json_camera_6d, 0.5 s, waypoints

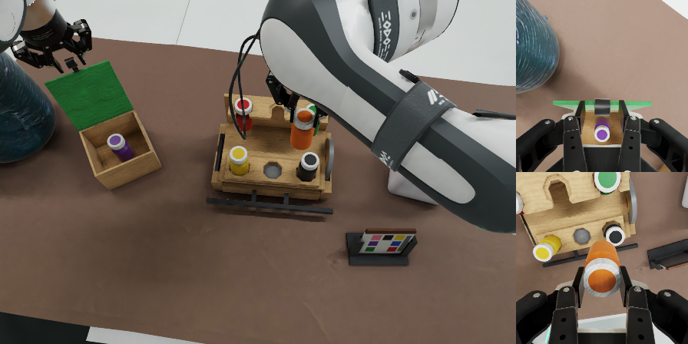R 82 -96 582, 2 47 88, 95 26 -15, 38. L -391 -227 688, -14 20 97, 88 -43 22, 45. Camera 777, 1 -42 -91
{"right": {"position": [0.082, -0.096, 0.582], "rotation": [0.299, -0.846, 0.442, 0.954, 0.257, -0.153], "gripper": 0.038}, "left": {"position": [-0.391, -0.227, 0.688], "rotation": [-0.458, -0.881, 0.119, 0.877, -0.427, 0.219], "gripper": 0.045}}

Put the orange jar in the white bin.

{"right": {"position": [0.168, -0.148, 0.508], "rotation": [0.270, -0.791, 0.550, 0.961, 0.256, -0.103], "gripper": 0.000}, "left": {"position": [-0.391, -0.227, 0.688], "rotation": [-0.458, -0.881, 0.120, 0.877, -0.426, 0.220], "gripper": 0.044}}
